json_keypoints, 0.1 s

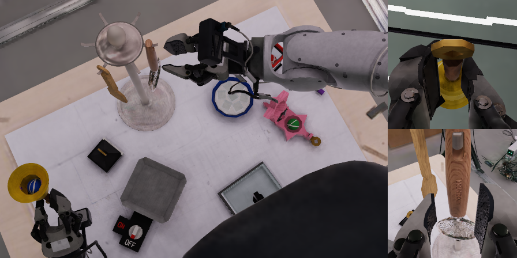R 491 -61 336, 50 85 -14, 86 -51 0, 35. L 377 261 241, 91 -17 37, 18 98 1, 14. Camera 195 35 1134, 19 -10 -98, -45 -89 0
{"right": {"points": [431.0, -163.2, 352.7, 467.4, -46.9, 336.0, 514.6, -74.5, 335.8]}, "left": {"points": [267.7, 281.2, 196.5, 380.3, 277.5, 241.1, 374.3, 244.5, 240.9]}}

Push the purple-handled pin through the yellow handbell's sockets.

{"right": {"points": [418.9, -189.8, 355.0, 453.1, -73.3, 334.5, 501.4, -100.6, 335.0]}, "left": {"points": [267.6, 281.3, 196.5, 379.0, 270.9, 241.0, 375.5, 251.2, 240.8]}}
